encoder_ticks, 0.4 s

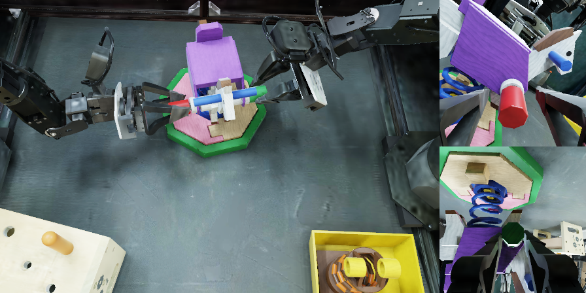R joints -36 -10 45 66 35 -101, 121 -103 139, -12 73 -67, -97 -24 -9, 26. L joints 14 19 57 3 -79 -33, 94 32 135, 20 -98 4, -83 -15 54, 49. Camera -261 -11 699, 44 -4 -90, 1 -100 5
1638,1939,2557,2804,2444,896,26,2208,2264,2701,2078,1153,1674,49

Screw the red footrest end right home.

1638,1939,2557,2804,2444,896,0,2227,2279,2704,2091,1138,1145,50
